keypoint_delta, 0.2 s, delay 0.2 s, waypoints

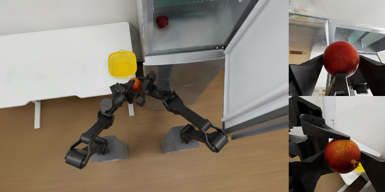R -54 897 367, -88 21 42, 42 -7 91, 68. L -51 896 368, 69 -9 71, -17 -98 4, 66. Camera 1224, 0 95 32, 100 0 0

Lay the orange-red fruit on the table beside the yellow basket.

R500500501493502481507499515 L500500500500504500499495501
